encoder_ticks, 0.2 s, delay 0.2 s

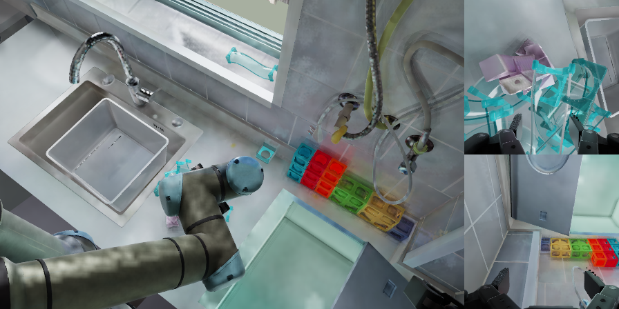R joints 44 -126 109 -96 -71 -42, 377 -285 628, 48 -3 -87, 1 100 -3, 88. L joints 57 -91 129 -114 -69 -18, 408 221 285, 0 44 -90, 29 86 42, 58. Camera 166 -47 1156, 39 27 -88, 56 -83 0
2547,611,3294,950,1237,1573,88,2697,1018,3512,752,1265,1842,58

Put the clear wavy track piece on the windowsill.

2547,611,3294,950,1237,1573,88,2697,1018,3512,752,1265,1842,18
